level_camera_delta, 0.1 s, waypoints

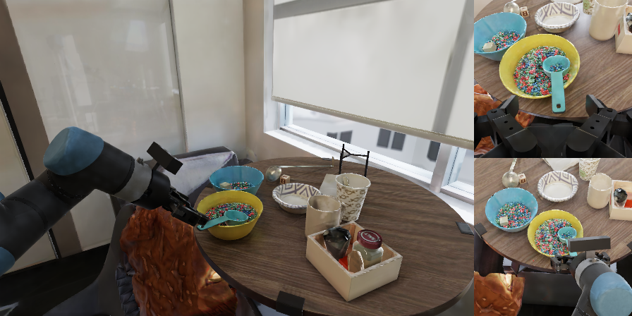R -109 337 522, 53 70 47, 60 9 -80, 85. Camera 462, -1 38 92, 100 4 0

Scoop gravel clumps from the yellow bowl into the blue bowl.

R496505485499496486500
